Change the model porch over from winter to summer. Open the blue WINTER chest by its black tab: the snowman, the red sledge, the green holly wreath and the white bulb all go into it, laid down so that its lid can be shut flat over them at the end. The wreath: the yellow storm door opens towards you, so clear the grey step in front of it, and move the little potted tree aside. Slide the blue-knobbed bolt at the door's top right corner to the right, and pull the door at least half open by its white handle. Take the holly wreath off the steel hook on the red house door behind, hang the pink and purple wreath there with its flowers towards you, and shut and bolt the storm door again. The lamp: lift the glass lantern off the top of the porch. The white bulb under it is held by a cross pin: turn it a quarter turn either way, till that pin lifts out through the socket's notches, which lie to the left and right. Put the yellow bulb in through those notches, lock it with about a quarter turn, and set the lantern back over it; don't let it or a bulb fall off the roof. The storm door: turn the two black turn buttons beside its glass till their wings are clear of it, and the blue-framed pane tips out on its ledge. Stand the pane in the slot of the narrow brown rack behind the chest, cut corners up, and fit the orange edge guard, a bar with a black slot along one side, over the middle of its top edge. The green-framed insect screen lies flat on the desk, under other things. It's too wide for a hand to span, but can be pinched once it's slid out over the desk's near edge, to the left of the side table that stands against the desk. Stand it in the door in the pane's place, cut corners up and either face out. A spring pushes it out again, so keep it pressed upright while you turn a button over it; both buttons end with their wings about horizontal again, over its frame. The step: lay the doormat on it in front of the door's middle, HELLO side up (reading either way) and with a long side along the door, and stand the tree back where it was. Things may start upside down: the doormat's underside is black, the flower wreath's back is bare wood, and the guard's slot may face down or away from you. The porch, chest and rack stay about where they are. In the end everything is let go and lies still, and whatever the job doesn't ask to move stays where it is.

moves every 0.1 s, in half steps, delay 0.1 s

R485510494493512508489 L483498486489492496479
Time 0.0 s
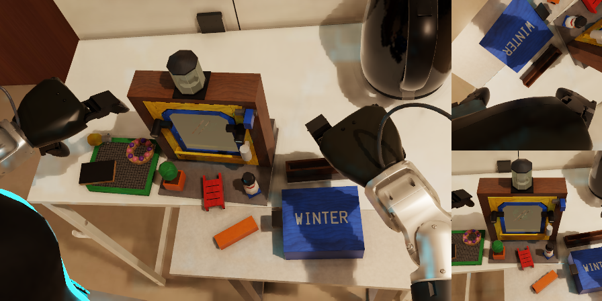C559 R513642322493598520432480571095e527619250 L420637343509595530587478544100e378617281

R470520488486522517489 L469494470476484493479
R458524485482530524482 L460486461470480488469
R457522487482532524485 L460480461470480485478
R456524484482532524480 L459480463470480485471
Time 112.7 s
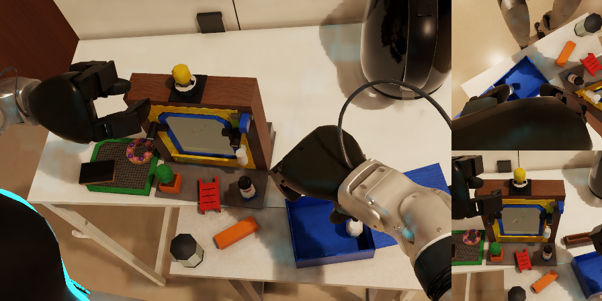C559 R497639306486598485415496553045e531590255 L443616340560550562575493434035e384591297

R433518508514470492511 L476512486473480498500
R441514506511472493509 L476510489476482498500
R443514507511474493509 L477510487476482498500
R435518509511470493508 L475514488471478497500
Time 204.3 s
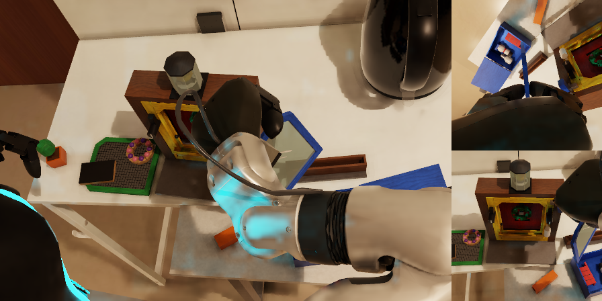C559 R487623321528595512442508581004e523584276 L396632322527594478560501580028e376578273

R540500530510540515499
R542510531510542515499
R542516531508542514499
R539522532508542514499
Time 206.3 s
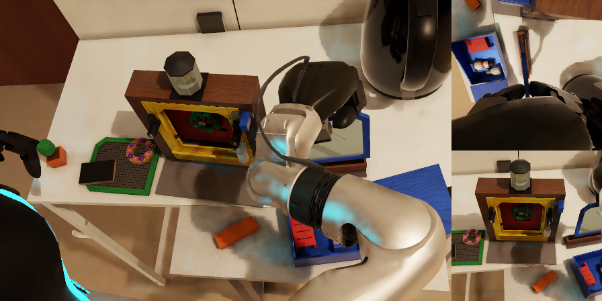C559 R507636337513599508509491599004e518602284 L396632322527594478560501580028e376578273

R494498503
R496498502
hold
hold
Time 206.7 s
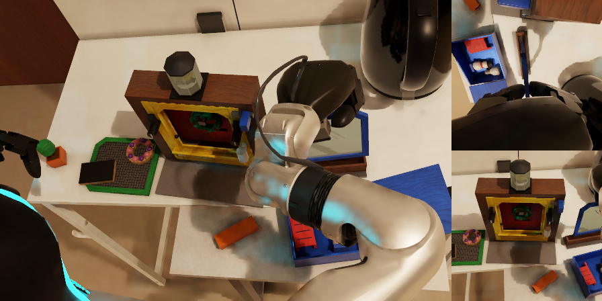C559 R506635337513599509508490599004e518602284 L396632322527594478560501580028e376578273

hold
hold
R496504500504500505499
R494508499507500511499
R496504500507500508499
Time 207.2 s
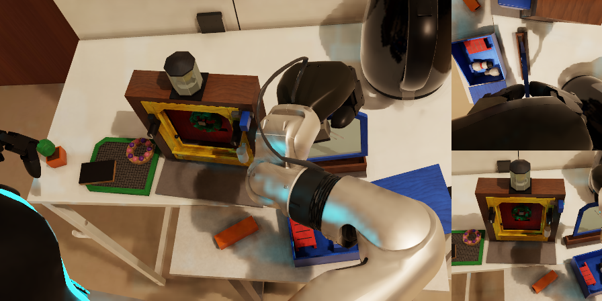C559 R506637337511599510508489599004e518603283 L396632322527594478560501580028e376578273

R496498502504500505499
R499496502
hold
hold
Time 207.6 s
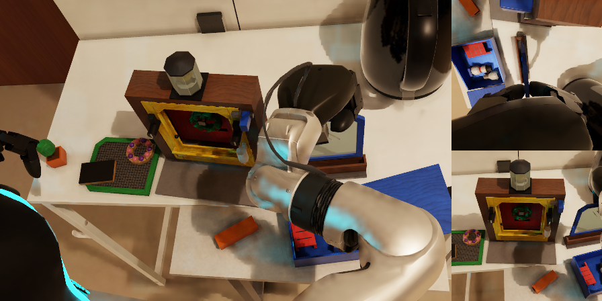C559 R505637337509599512508487599004e518605283 L396632322527594478560501580028e376578273

hold
R502502501495502504499
R501504503491502508499
R501504503492500507499
R500502500495500504499
R498508499
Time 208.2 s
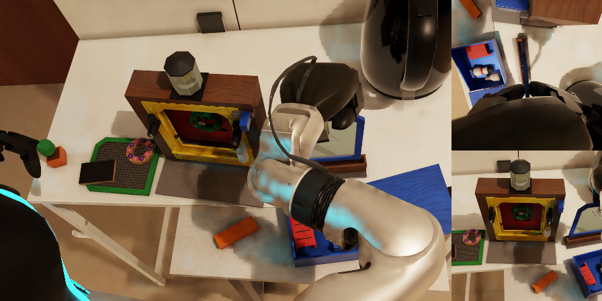C559 R505637338505599509509491599004e518605283 L396632322527594478560501580028e376578273

R501514498
R503518499
R502518501
R500512500
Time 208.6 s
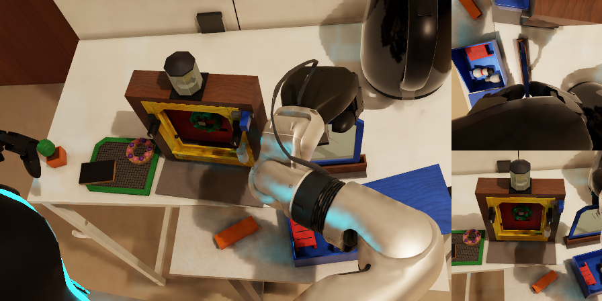C559 R505639338505600508509491599004e518606282 L396632322527594478560501580028e376578273

R500512500
R501516498
R500514500
R500508500
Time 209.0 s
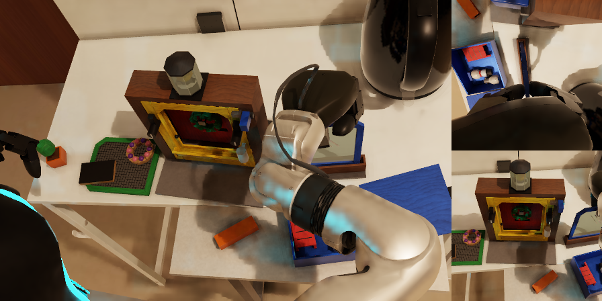C559 R505641338505600508509491599004e518608282 L396632322527594478560501580028e376578273

Re499512497
Re499510497
hold
hold
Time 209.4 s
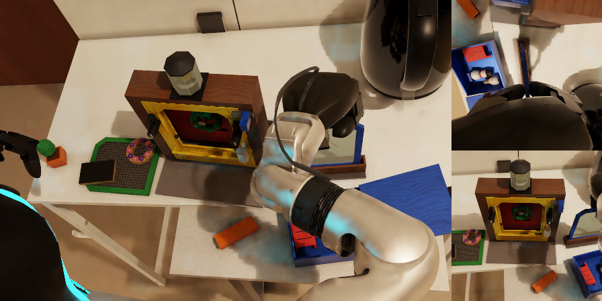C559 R505642338505600508509491599004e518609282 L396632322527594478560501580028e376578273

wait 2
R501506498
R501512498
R500516500
R500516500
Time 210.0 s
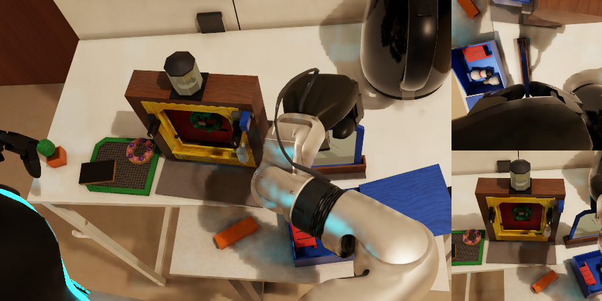C559 R505643337505600508509492599004e518610282 L396632322527594478560501580028e376578273

R500510500
hold
hold
hold
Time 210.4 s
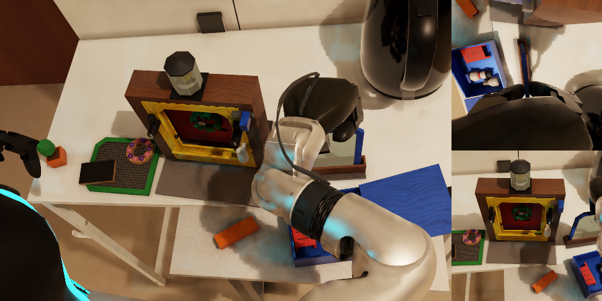C559 R506645337505600508509492599004e517611282 L396632322527594478560501580028e376578273

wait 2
R500500500500500500531
R500500500500500500531
R500500500500500500522
R500500500500500500515
R500500500500500500511
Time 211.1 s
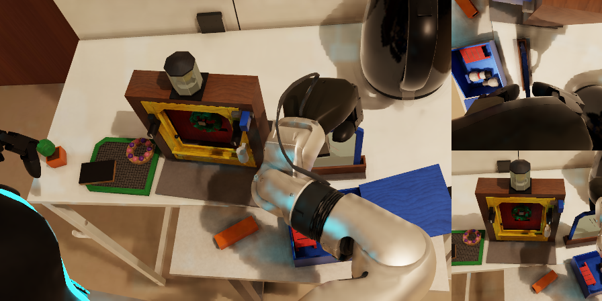C559 R505645337505600508509492599020e517611281 L396632322527594478560501580028e376578273

R500500500500500500509
R500500500500500500507
R500500500500500500506
R500500500500500500506
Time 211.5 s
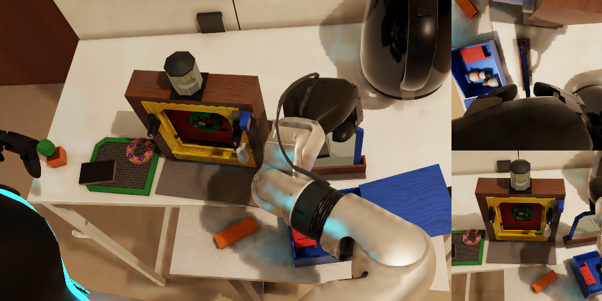C559 R505645337505600508509492599024e518609282 L396632322527594478560501580028e376579273

R500500500500500500505
R500500500500500500505
R500500500500500500505
R500500500500500500505
R500500500500500500505
R500474500500500500505 L515508497504516500505
R498446499500500500505 L532516493510530499505
R496430495498500499505 L543522490516540500506
R496432491497500501505 L547520490518542501506
R510454474494490506500 L548522488516544500506
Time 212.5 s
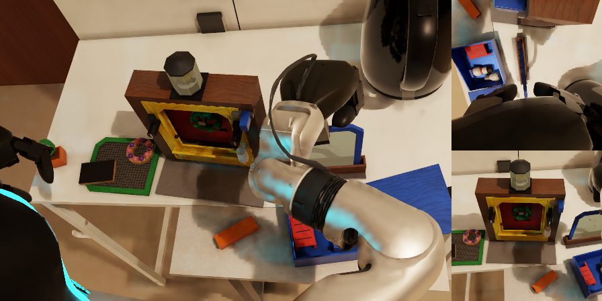C559 R505633338506599509509490599024e520604280 L402636320524595480574496568028e375582275

R523474456490480513500 L550520489516544500506
R528490443489468519505 L548520488518544501507
R526490443492460523505 L548520488519544499506
R524490442492456526506 L548522488519544499507
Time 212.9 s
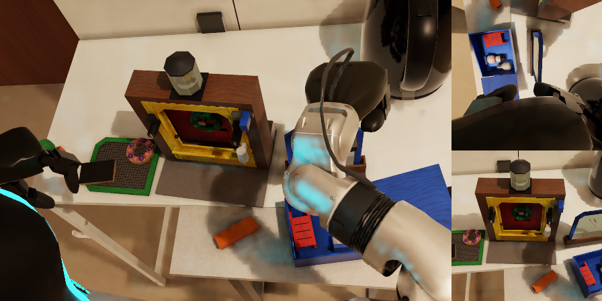C559 R514632328497600502499498600024e527599268 L410640318519597483588490546030e374587278

R522484446494454527506 L548520488519544499506
R522484446495454529506 L548520488518544501507
R525484445495456529506 L548518488518544501506
R527486444496458530506 L548518488519544499507
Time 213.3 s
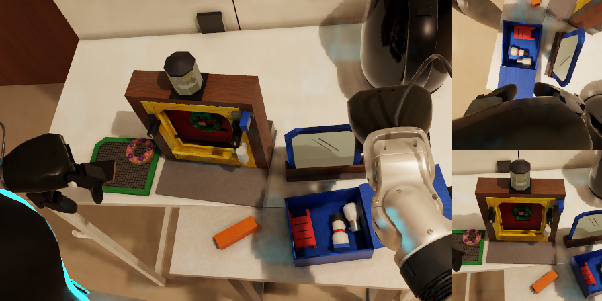C559 R521631316484598492475503597025e531593252 L418645316516598488597487522031e374593282

R530486444496458530506 L548518488519544499506
R530488448496464528506 L549520487517544498507
R532488449495468525505 L548520488518544501506
R522492466495482516505 L547520490518542501507
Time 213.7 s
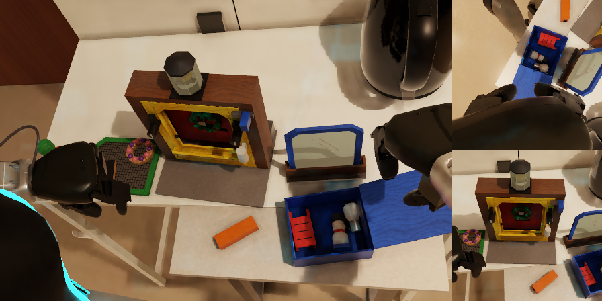C559 R527630306473595484453502588026e530589247 L426649314514599494599485495033e376600286

R512494484497494510505 L547520490519542499507
R501496494499500506505 L546520487517542498507
R499496497500502504505 L545522486516544500506
R501496498502502504505 L545522486518544501506
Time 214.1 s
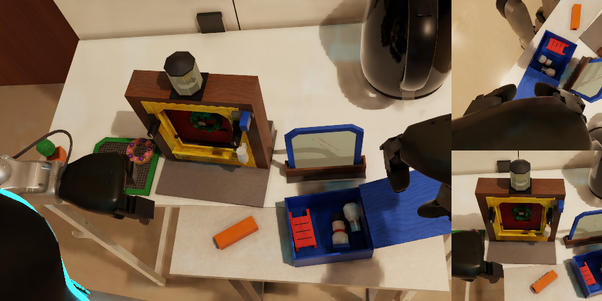C559 R528630304471594481449502586026e531589247 L434652312514599500594486470035e380606291

R501496498501504503505 L545522486518544501506
R500496500501502503505 L546522487518544501506
R500496500501502503505 L546522487516544500506
R500498500499500502505 L545522486516544500505
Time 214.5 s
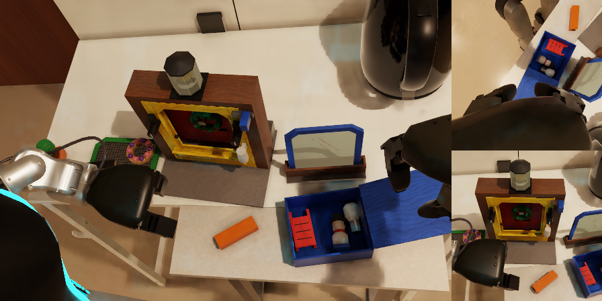C559 R528629304470594482450500586026e531589247 L442657310515599506583490446036e386611297

R500500500500500500505 L545522486516542500505
R502500501500500500505 L530512492512528500505
R500500500500500500505 L527510493512526500505
R500500500500500500505 L528510491512526500505
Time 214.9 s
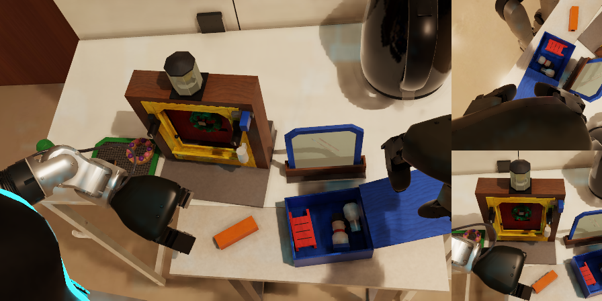C559 R528629304469593482450501587026e531589247 L447660309516598509572495431036e393614301

R500500500500500500505 L533510491513528498505
R500500500500500500505 L522506494508520498505
R500500500500500500505 L519502495507518500505
R500500500500500500505 L520502493505518499505
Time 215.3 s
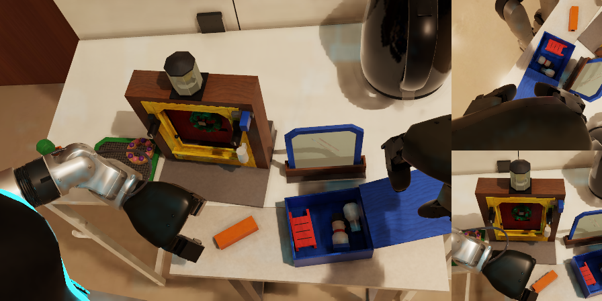C559 R528629304469593482450501587026e531589247 L451663308517598512564499423036e397615303

R500500500500500500505 L523502492506518497505e522510506
R500500500500500500505 L522502494506518497505
R500500500500500500505 L523500497508518498505
R500500500500500500505 L520500498508516498505
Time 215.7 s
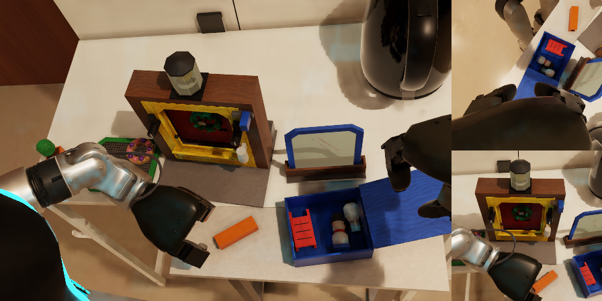C559 R528629304469593482450501587026e531589247 L454664307518597513557500418036e399617303

R500500500500500500505 L515498495505512499505
R500500500500500500505 L512496495504508498505
R500500500500500500505 L511492497502506497505
R500500500500500500505 L511492497502506497505
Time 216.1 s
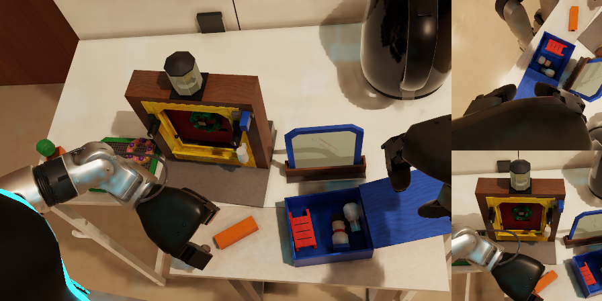C559 R528629304469593482450501587026e531589247 L454664307518597514554502416036e401617304

R500500500500500500505 L511492497502504497505
R500500500500500500505 L511494497502504497505
R500500500500500500505 L508494498501504498505
R500500500500500500505 L505496499501502498505
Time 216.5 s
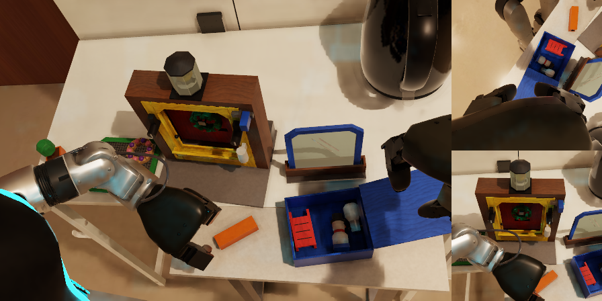C559 R528629304469593482450501587026e531589247 L455664307520597514553502415036e401617304

R500500500500500500505 L502498497500502500505
R500500500500500500505 L501500498500502500505
R500500500500500500505 L500500500500500500505
R500500500500500500505 L500500500500500500505
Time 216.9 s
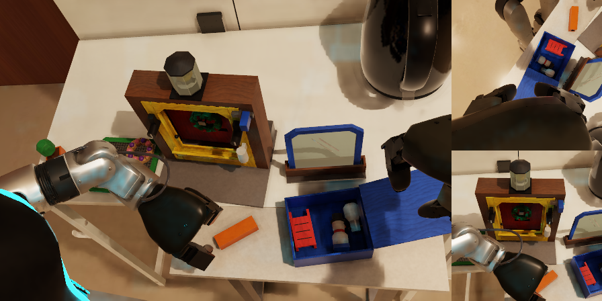C559 R528629304469593482450501587026e531589247 L456664306520597514552502415036e402617304

R500500500500500500505 L500500500500500500505
R500500500500500500505 L500500500500500500505
R500500500500500500505 L519504499500496500505
R500500500500500500505 L533508498500494500505
R500500500500500500505 L535508499500494500505
R500500500500500500505 L521514503498494499505
R500500500500500500505 L513518505498496499505
